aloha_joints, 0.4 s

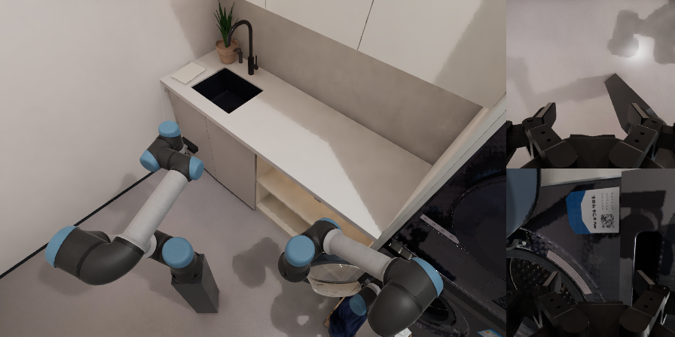R joints -323 -36 118 -1 17 9, -26 -731 709, 54 -79 -29, 16 -24 96, 85. L joints -204 -116 116 -89 -89 17, 326 255 1067, -2 2 -100, -66 -75 0, 85. Camera -414 -53 2114, 59 -1 -81, -1 -100 0
[-3.558, -2.032, 2.030, -1.545, -1.561, 0.304, 1.00, -5.643, -0.630, 2.068, -0.022, 0.293, 0.159, 1.00]

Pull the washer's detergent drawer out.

[-3.558, -2.032, 2.030, -1.545, -1.561, 0.304, 1.00, -5.732, -0.601, 2.107, 0.019, 0.299, 0.049, 1.00]
